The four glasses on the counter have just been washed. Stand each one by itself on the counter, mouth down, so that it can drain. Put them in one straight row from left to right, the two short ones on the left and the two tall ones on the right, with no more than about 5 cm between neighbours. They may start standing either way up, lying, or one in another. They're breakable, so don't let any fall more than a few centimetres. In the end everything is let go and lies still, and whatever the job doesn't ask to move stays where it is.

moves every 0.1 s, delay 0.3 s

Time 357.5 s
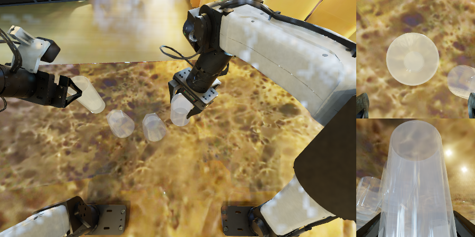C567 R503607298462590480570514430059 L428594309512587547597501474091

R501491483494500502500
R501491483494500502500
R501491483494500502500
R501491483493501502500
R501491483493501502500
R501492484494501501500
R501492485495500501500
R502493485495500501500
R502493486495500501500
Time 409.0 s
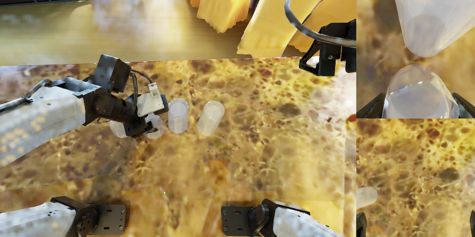C567 R570561299502587550600498499096 L484623298548586517534499406059

L496501502
L496501501
L496501501
L496501501
L496501501
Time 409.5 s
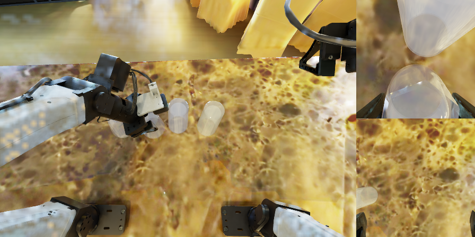C567 R570561299502587550600498499096 L484623299548586516533499406059

L496501501
L497501501
L497501501
L497501500
L498501500
L498501500
L498501500
L498501500
L498501500
L498501500
hold
L499501500499500501520
L499501500499500501520
L500500500500500500513
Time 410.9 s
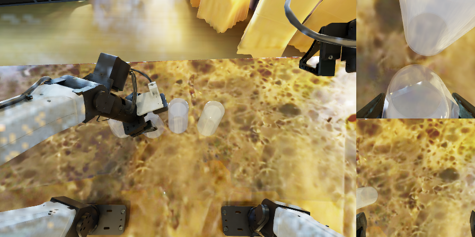C567 R570561299502587550600498499096 L484623299547587516533499406059

L503495502
L505494503502501497500
L505494503502501497500
L505490503502501496500
L504487503502501496500
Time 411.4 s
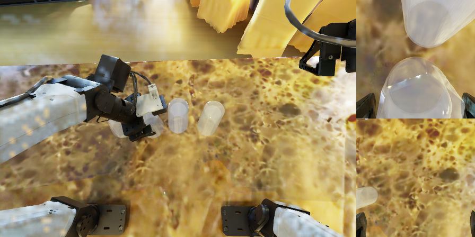C567 R570561299502587550600498499096 L482625298543589515534499406078

L501475502502501496500
L499463502503501496500
L494448500504498496500
L490439498504495496500
L484439496504490497500
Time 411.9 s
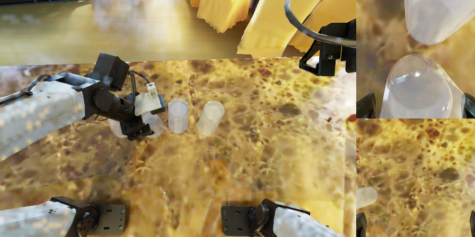C567 R570561299502587550600498499096 L480623298543589514535498406078

L479444494502485497500
L475450493501480498506
L473452494501477497506
L473453496502475497505
L472454497503474497500
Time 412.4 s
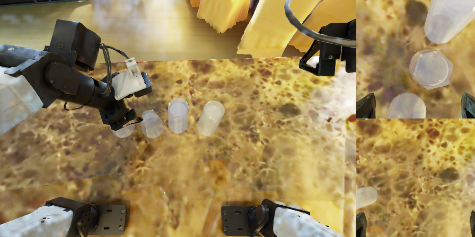C567 R570561299502587550600498499096 L473603300541588525545504411079

L472456498503473496500
L471457498503473496500
L470459499502473496505
L471460499502473496505
L472463498501473496505
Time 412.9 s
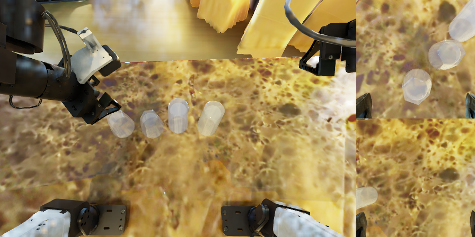C567 R570561299502587550600498499096 L460586301530587539571507429085

L472466498500473495500
L472470498499473495500
L472474500498473495500
L474478500497473495500
L474480500497474495500
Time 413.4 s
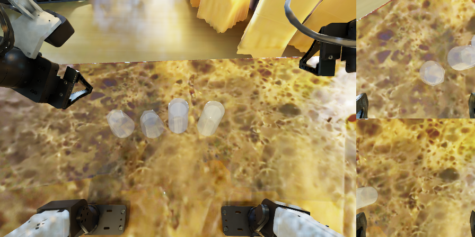C567 R570561299502587550600498499096 L446572301516586548590507457092

L481484499498479496506
L488488498498484496506
L494491498499488496500
L495491500500490496500
L497493501502492497500
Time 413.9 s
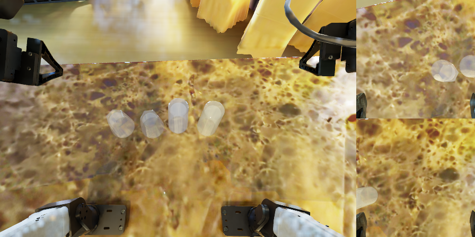C567 R570561299502587550600498499096 L434565302503589546599503487096

L498493502502494498500
L499492502503494498500
L499492503503496498500
L500493503504497498500
L502493503504498498500
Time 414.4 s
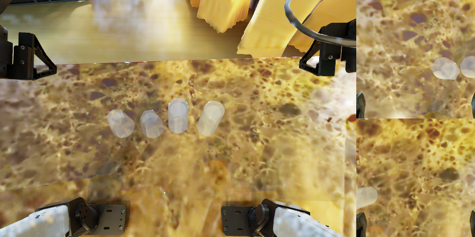C567 R570561299502587550600498499096 L431565301500590543600501496097

L503494503504498498500
L503494504504498498500
L503494504504499498500
L503493504504499498500
L503493504504499498500
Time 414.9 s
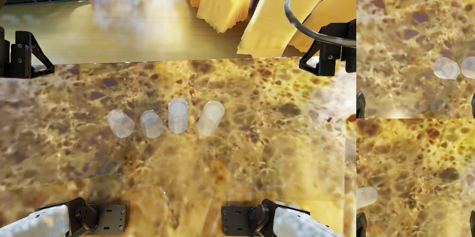C567 R570561299502587550600498499096 L431564301500591542600501498097

L503493504504499498500
L503493504504499498500
L503493504505499498500
L503493504505499498500
L503494504505499498500
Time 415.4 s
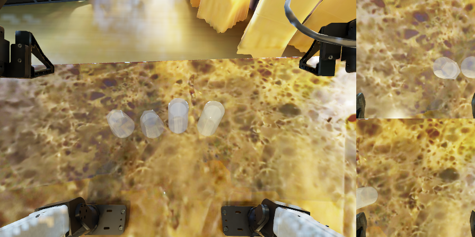C567 R570561299502587550600498499096 L430564300499591542600501499097

L503493504505499498500
L503493504505499498500
L503493504505499499500
L503494504505499499500
L503493504505499498500
L503494504505499498500
L503493504505499498500
L503493504505499498500
L503493504505499498500
L503493504505499498500
L503493504505499499500
L503493504505499499500
L503494504504499499500
L503494504504500499500
L503494504505500499500
L503493504505500499500
L503494504505500499500
L503494504504500499500
L503494504504500499500
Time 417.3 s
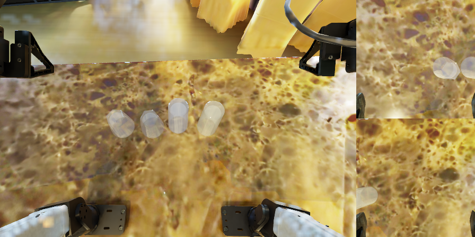C567 R570561299502587550600498499096 L430564300499591542600501500097

L503494504504500499500
L503493504505500499500
L503494504505500499500
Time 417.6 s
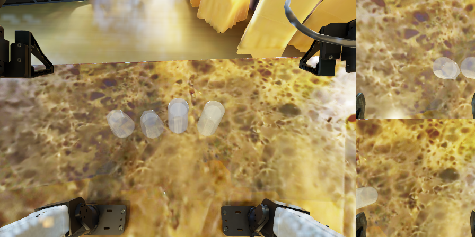C567 R570561299502587550600498499096 L430564300499591542600501500097

done
